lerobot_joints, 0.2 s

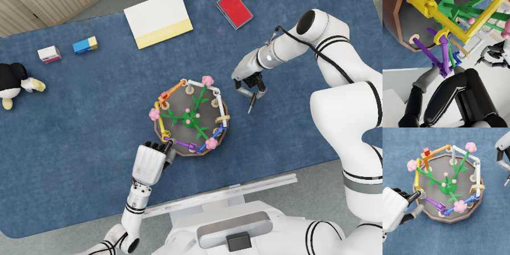R joints 104 -71 -48 -60 -138 56 110, 350 -182 194, -86 -1 -51, 41 58 -70, 12, tips -19 104 111, -37 116 136, -30 83 79, -44 83 63, -60 81 54. L joints -6 -109 -2 -71 122 87 19, 263 83 163, 15 -88 -46, 68 -25 69, 24, tips 17 98 120, 42 120 139, 32 81 77, 43 81 61, 56 86 48. Camera 225 42 1008, 10 -2 -99, -24 -97 0
{"right_j1.pos": 103.8, "right_j2.pos": -71.4, "right_j3.pos": -48.4, "right_j4.pos": -60.4, "right_j5.pos": -137.8, "right_j6.pos": 56.3, "right_j7.pos": 109.7, "right_grip.pos": 12, "right_thumb_x.pos": -19.0, "right_thumb_y.pos": 104.0, "right_thumb_z.pos": 110.6, "right_index_x.pos": -36.6, "right_index_y.pos": 116.0, "right_index_z.pos": 135.6, "right_middle_x.pos": -30.5, "right_middle_y.pos": 82.7, "right_middle_z.pos": 79.1, "right_ring_x.pos": -44.2, "right_ring_y.pos": 83.4, "right_ring_z.pos": 63.2, "right_little_x.pos": -60.2, "right_little_y.pos": 81.0, "right_little_z.pos": 54.0, "left_j1.pos": -5.7, "left_j2.pos": -108.9, "left_j3.pos": -2.2, "left_j4.pos": -71.1, "left_j5.pos": 122.0, "left_j6.pos": 87.4, "left_j7.pos": 18.6, "left_grip.pos": 25, "left_thumb_x.pos": 17.0, "left_thumb_y.pos": 97.9, "left_thumb_z.pos": 119.8, "left_index_x.pos": 41.7, "left_index_y.pos": 120.5, "left_index_z.pos": 139.5, "left_middle_x.pos": 31.6, "left_middle_y.pos": 80.5, "left_middle_z.pos": 76.7, "left_ring_x.pos": 42.8, "left_ring_y.pos": 80.7, "left_ring_z.pos": 61.3, "left_little_x.pos": 56.0, "left_little_y.pos": 86.0, "left_little_z.pos": 48.4}

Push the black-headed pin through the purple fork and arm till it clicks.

{"right_j1.pos": 103.9, "right_j2.pos": -71.4, "right_j3.pos": -48.5, "right_j4.pos": -60.4, "right_j5.pos": -137.9, "right_j6.pos": 56.4, "right_j7.pos": 109.7, "right_grip.pos": 0, "right_thumb_x.pos": -19.0, "right_thumb_y.pos": 103.9, "right_thumb_z.pos": 110.8, "right_index_x.pos": -36.6, "right_index_y.pos": 116.1, "right_index_z.pos": 135.7, "right_middle_x.pos": -30.5, "right_middle_y.pos": 82.7, "right_middle_z.pos": 79.1, "right_ring_x.pos": -44.2, "right_ring_y.pos": 83.4, "right_ring_z.pos": 63.2, "right_little_x.pos": -60.2, "right_little_y.pos": 81.0, "right_little_z.pos": 54.0, "left_j1.pos": -5.5, "left_j2.pos": -109.5, "left_j3.pos": -2.3, "left_j4.pos": -71.2, "left_j5.pos": 121.9, "left_j6.pos": 87.1, "left_j7.pos": 19.6, "left_grip.pos": 24, "left_thumb_x.pos": 16.7, "left_thumb_y.pos": 98.4, "left_thumb_z.pos": 119.1, "left_index_x.pos": 41.7, "left_index_y.pos": 120.4, "left_index_z.pos": 139.4, "left_middle_x.pos": 31.6, "left_middle_y.pos": 80.5, "left_middle_z.pos": 76.7, "left_ring_x.pos": 42.8, "left_ring_y.pos": 80.7, "left_ring_z.pos": 61.3, "left_little_x.pos": 56.0, "left_little_y.pos": 86.0, "left_little_z.pos": 48.3}
